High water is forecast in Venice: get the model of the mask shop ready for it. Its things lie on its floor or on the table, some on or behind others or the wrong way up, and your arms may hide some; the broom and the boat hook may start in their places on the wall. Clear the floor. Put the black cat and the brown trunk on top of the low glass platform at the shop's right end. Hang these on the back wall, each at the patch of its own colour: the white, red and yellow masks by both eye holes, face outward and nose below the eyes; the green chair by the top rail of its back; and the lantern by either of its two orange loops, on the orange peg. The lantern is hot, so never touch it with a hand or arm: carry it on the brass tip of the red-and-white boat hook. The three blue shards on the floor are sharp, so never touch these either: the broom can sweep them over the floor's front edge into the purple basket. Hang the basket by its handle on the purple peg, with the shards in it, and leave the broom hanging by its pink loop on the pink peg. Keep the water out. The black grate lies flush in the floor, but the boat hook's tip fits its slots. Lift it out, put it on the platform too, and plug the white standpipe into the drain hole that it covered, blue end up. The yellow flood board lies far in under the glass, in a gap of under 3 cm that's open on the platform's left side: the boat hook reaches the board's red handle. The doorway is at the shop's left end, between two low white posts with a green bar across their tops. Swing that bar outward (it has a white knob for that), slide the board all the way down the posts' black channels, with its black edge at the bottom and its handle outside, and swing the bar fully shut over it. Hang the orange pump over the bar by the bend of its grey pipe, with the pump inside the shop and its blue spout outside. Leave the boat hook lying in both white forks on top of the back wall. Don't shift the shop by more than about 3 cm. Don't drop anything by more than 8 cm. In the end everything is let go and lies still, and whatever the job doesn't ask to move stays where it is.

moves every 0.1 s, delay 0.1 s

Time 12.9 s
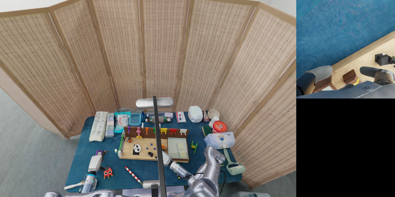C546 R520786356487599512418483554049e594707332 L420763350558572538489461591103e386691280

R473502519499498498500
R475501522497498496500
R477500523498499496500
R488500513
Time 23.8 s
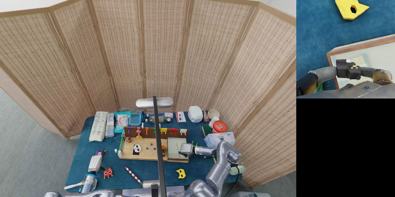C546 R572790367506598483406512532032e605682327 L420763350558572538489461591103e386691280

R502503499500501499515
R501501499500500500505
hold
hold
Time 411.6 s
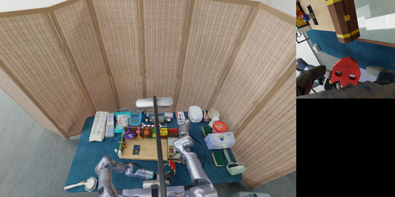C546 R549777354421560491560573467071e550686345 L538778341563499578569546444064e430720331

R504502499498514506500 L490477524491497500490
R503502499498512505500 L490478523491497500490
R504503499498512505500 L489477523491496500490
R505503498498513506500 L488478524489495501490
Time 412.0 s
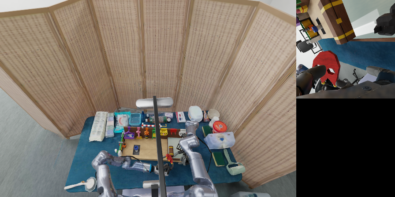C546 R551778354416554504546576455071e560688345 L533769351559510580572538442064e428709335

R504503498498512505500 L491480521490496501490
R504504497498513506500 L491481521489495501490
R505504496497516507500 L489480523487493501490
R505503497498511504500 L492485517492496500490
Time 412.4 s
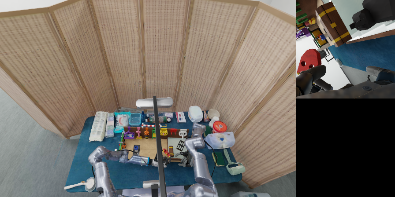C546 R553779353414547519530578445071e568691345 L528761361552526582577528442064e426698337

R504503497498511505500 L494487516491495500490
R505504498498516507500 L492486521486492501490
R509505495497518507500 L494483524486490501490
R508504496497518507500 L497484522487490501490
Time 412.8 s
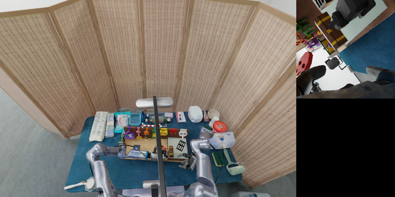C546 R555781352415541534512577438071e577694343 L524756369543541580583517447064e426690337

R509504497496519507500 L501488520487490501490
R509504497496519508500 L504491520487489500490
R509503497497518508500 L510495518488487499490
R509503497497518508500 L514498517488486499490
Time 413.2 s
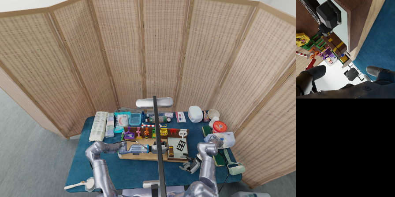C546 R559783351423535554487574434072e587698338 L524752378530557576591507459064e427684338

R510502497497518508500 L522503514488487498490
R511502497496518507500 L528506514489486498490
R510502498496516507500 L531509513491486497490
R509501498497515507500 L533510511492487496490
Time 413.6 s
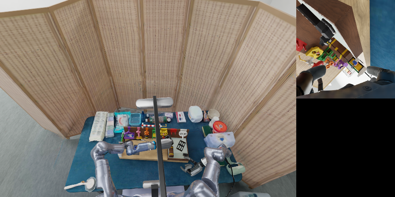C546 R564784350436531570463568437072e596703332 L533753386516568572598500479064e431689339

R506501498498511505500 L525510507492490496490
R507500498497513506500 L525510509492491496490
R510499499496516507500 L528511515494490496490
R507500498498510505500 L520507508496494497490
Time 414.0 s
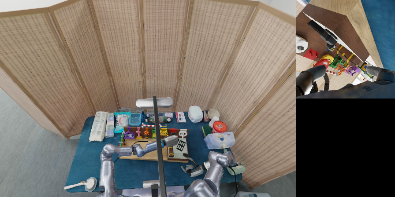C546 R567784350448529580446562443072e601707326 L544757391509574567600493495064e439700340

R507499499498511505500 L511504508497495498490
R510499500497515507500 L509504514497494497490
R513499498496517508500 L507502509499496498490
R513498499496518509500 L502501503
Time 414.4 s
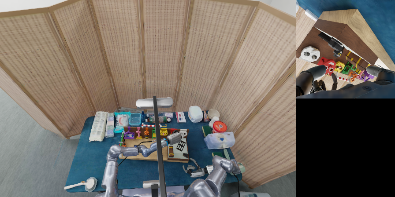C546 R572783349461529588431554452072e606710320 L548759396507576564599489503064e447704340

R514497500496518509500
R514496500496517509500
R514495500496517508500
R514495500496518508500
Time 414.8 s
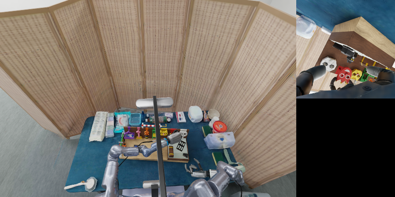C546 R578782350481531593415542468072e610713312 L549759396506576565599488504064e448704340

R516494501496518509500
R517494502496517509500
R517492502496517509500
R518491502496518508500
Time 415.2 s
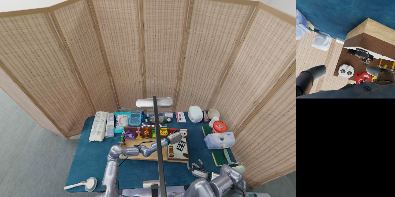C546 R584780350500536593405530489072e613713307 L549759396506576565599489504063e448704340

R519491502496518509500
R519491502496517509500
R519489503497517509500
R520488504497517509500
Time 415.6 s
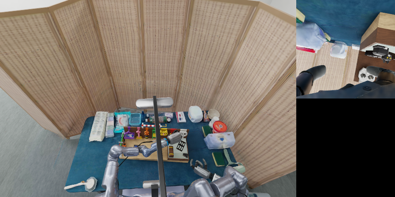C546 R591776352518543589402518511072e616710303 L549759396506576565599489504063e448704340

R520488504496517509500e509485489
R520487503496518509500e509482490
R521485504497517509500
R522485504497517509500
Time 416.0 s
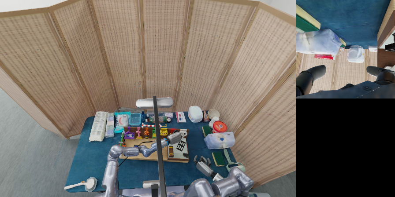C546 R599771353533551580406506535072e619704300 L549759396506576565599489504063e448704340

R524483505497518508500
R524483504496518509500
R525481505497517509500
R525479506498517509500
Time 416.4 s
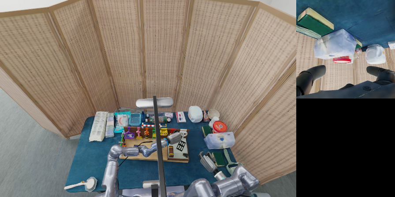C546 R609764355544560567418497557072e621696299 L549759396506576565599489504063e448704340

R526477507498516509500
R524477506498515508500
R517484504499510504500
R513487504499508504500
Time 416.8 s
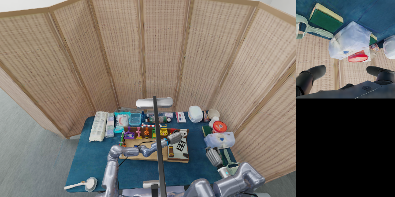C546 R618756358550567555432491573072e621686299 L549759396506576565599489504063e448704340

R513488503498507504500
R512487504499506503500
R510491503499505503500
R506495502500503502500
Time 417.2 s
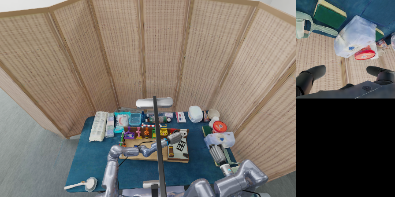C546 R624750359552571548441489580072e620679299 L549759396506576565599489504063e448704340

R505495501500503501500
R504495501500503501500
R504495502500502501500
R504496502499502502500
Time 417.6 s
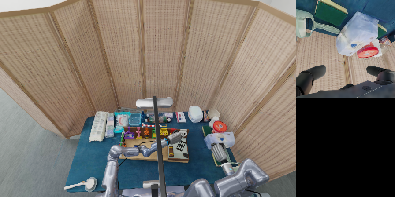C546 R626748360553571546444488582072e620676299 L549759396506576565599489504063e448704340

R505495501499502502500
R505495501500502501500
R503498501
hold
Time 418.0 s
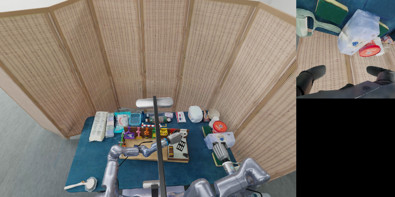C546 R629746360553572544447487584072e619674299 L549759396506576565599489504063e448704340

hold
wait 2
L500502501498502502490
L499503502496504503490
L499501509498502502490
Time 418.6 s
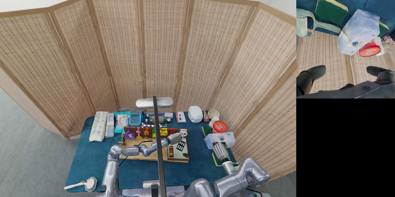C546 R629746361553573544447487584072e619673300 L549760395507578562600490501063e448704340

L498500515
L500501513
L500501512
L501500509
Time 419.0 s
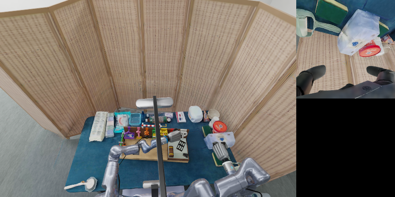C546 R628746361553573544447487584072e619673300 L549761400507579561600491501063e448705340

L501500506
L500500506
L500501507
L500501508
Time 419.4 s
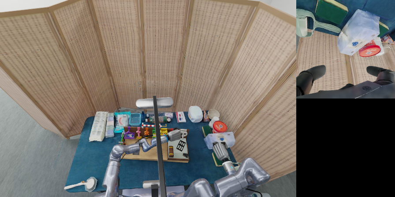C546 R628746361553573544447487584072e619673300 L549761402507579561600491501063e451703340

L500500507
L500500504
hold
hold
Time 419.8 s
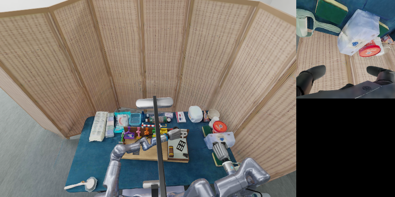C546 R628746361553573544447487584072e619673300 L549762404506579561600491501063e453702341

hold
hold
L500499500500500500515
L500499500500500501515
L500500500500500500512
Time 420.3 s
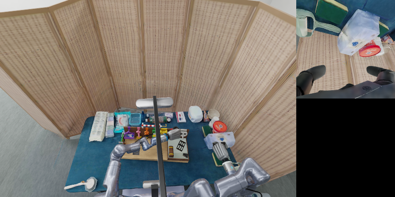C546 R628746361553573544447487584072e619673300 L549762404506579562600492501064e453702341

L501499499500500500505
hold
hold
hold
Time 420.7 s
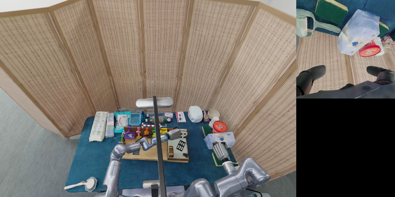C546 R628746361553573544447487584072e619673300 L549762404506578562600492501067e452702341

L499492494
L498484487
L491480484
L483482484497500498500
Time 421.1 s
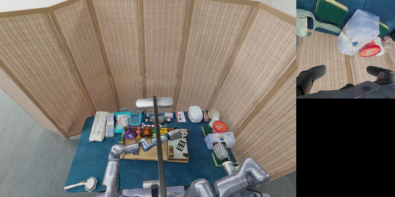C546 R628746361553573544447487584072e619673300 L548758401505577563600493501067e447703340

L473487489
L467492493
L465495495
L465495495
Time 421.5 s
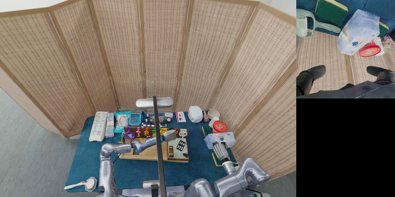C546 R628746361553573544447487584072e619673300 L537753397506579561600492501067e435698340

L465495495
L464494496
L477495497e482491494
L477496498503497500500e485488495
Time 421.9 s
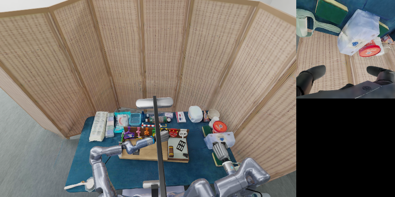C546 R628746361553573544447487584072e619673300 L523751394506579561600491501067e422697335

L471497495504495499500
L464499493501494498500
L477499495501496499500
L477498496502496500500
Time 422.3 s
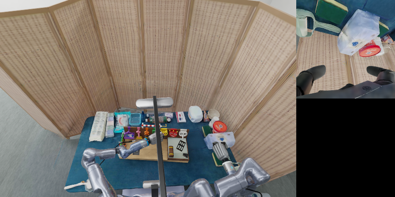C546 R628746361553573544447487584072e619673300 L512749392503576565599490507067e414694331

L470498493502495499500
L463499494502493499500
L477499495501496499500
L478499495502496499500
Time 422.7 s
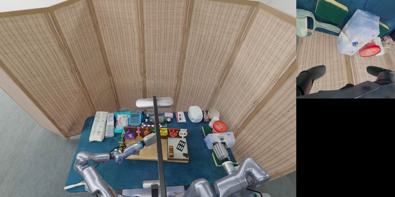C546 R628746361553573544447487584072e619673300 L500749390499574567598488514067e407692325

L470497494504495499500
L464498493503493498500
L477499495502496499500e489496489
L478499494501496499500e490495489
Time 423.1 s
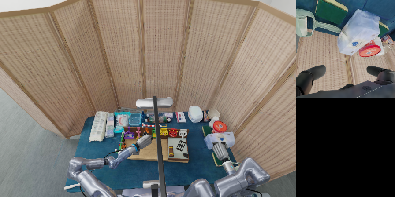C546 R628746361553573544447487584072e619673300 L489748387496572569597486521067e400693318

L470498493503494499500
L464499493503493499500
L477500495502496500500
L477499495502496499500
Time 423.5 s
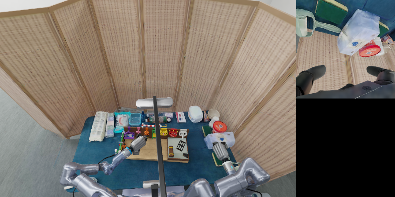C546 R628746361553573544447487584072e619673300 L478747384491570571595483528067e395692311

L471498492503494498500
L464499492503493499500
L477499494501496499500
L476499495501495499500
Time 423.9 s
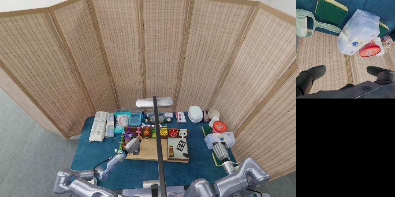C546 R628746361553573544447487584072e619673300 L467747381487568573592480534067e391692303

L470498493502494498500
L464500491502493498500
L476500495502495500500
L476501495501495500500
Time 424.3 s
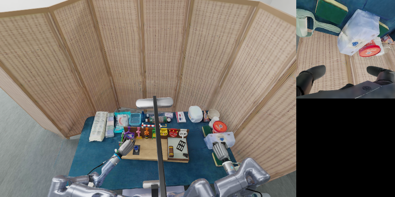C546 R628746361553573544447487584072e619673300 L455746378484566573588476541067e388690295

L470499492501494498500
L463500491502492498500
L475501495501495499500
L476501495500495498500
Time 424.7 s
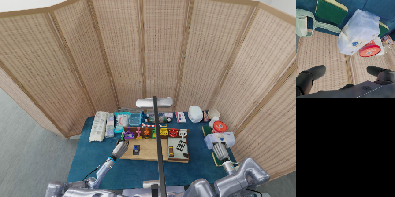C546 R628746361553573544447487584072e619673300 L444746374480566572583473548067e387689289

L469499492501494497500
L463501491500492497500
L475501494500495499500
L476500494499495499500
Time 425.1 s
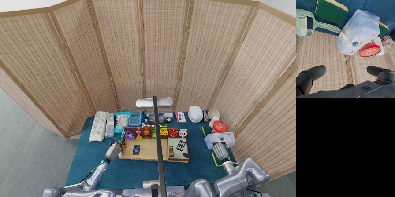C546 R628746361553573544447487584072e619673300 L433745371477567571577468555067e386688283

L470500492499493497500
L463501491499492496500
L476501494499495498500
L476500494498495498500
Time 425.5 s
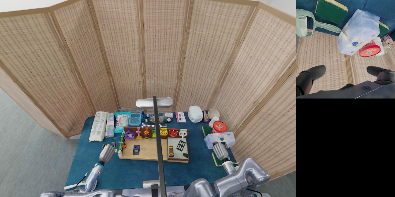C546 R628746361553573544447487584072e619673300 L422746367475570567570465562067e386685279

L470501491497493495500
L462501490497491496500
L475501494498494498500
L475501494497494498500
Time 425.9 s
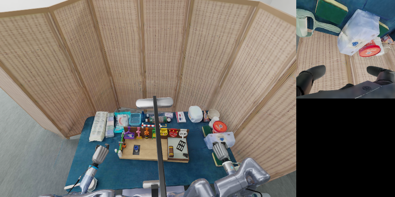C546 R628746361553573544447487584072e619673300 L411746363474574562561463570067e386682276

L469502492495493495500
L463502491495491495500
L476501495497494498500
L480501496497495499500
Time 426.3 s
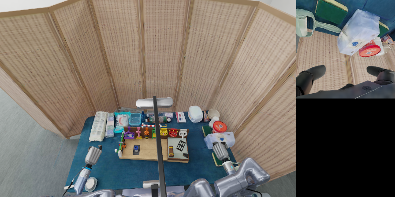C546 R628746361553573544447487584073e619673300 L400746360475579555551462577067e387678274

L479502495497495498500
L478502495497495498500
L482502496497496499500
L487501497498497500500
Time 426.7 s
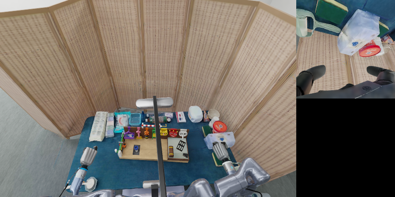C546 R628746361553573544447487584073e619673300 L393747358475582551545463581067e387675273

L489501498
L490501498499498499500
L490501498
L491501498499499500500
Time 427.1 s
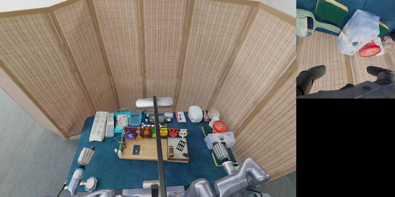C546 R628746361553573544447487584073e619673300 L389747357475584548541464584067e388674273

L491501498498498500500
L492501498
L494501499
L496501499
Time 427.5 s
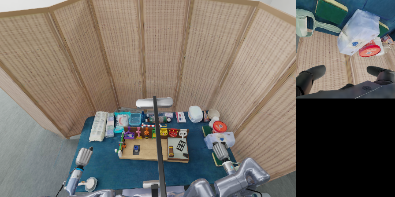C546 R628746361553573544447487584073e619673300 L386747356475585547539465585067e388673273

hold
hold
hold
hold
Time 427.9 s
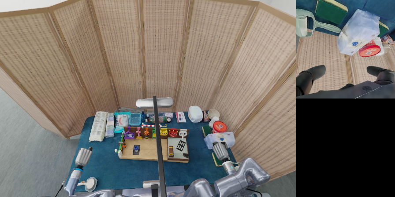C546 R628746361553573544447487584073e619673300 L385748356475585546539465585067e388673273

hold
hold
hold
hold
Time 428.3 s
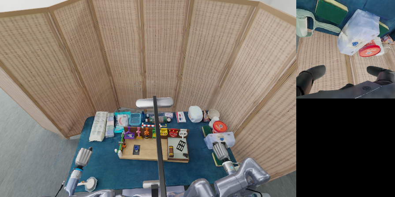C546 R628746361553573544447487584073e619673300 L385748356475585546539465585067e388673273

hold
hold
hold
hold
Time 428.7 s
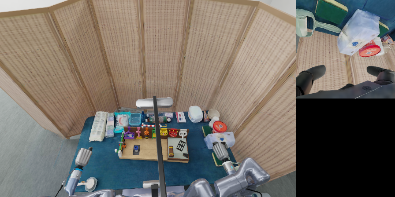C546 R628746361553573544447487584073e619673300 L385748356475585546539465585067e388673273

hold
hold
hold
hold
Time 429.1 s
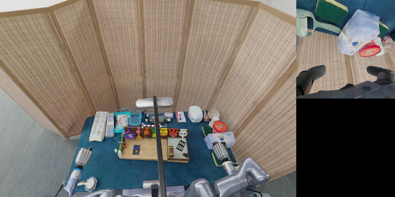C546 R628746361553573544447487584073e619673300 L385748356475585546539465585067e388673273

done
